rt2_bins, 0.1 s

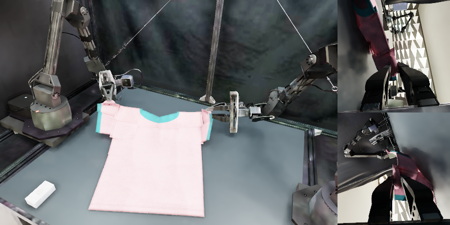R 253 -51 80, -30 95 -11, -30 -20 -93, 11. L 128 300 97, -68 -73 -5, -7 -1 100, 11. Camera -472 -222 588, 74 34 -57, 43 -90 2

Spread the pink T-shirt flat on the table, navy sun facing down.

0 128 127 128 127 128 128 255 128 128 128 129 127 128 255
